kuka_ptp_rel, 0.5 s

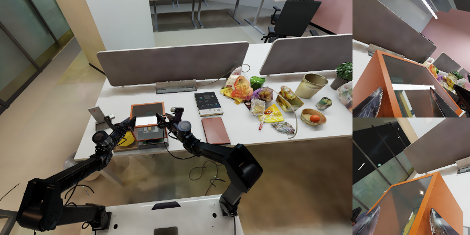R joints 35 94 52 45 1 35, 417 -18 259, 83 56 4, 47 -66 -59, 64. L joints -14 80 38 48 17 -36, 412 147 257, 85 -52 6, -45 -67 58, 64. Camera -89 -68 831, 64 -3 -77, -9 -100 -3

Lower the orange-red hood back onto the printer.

R: PTP_REL {A1 0.28, A2 3.20, A3 -4.21, A4 7.75, A5 -0.04, A6 -0.23}
R: GRIP(63.4)
L: PTP_REL {A1 0.05, A2 3.69, A3 -4.73, A4 8.37, A5 0.08, A6 0.16}
L: GRIP(63.4)
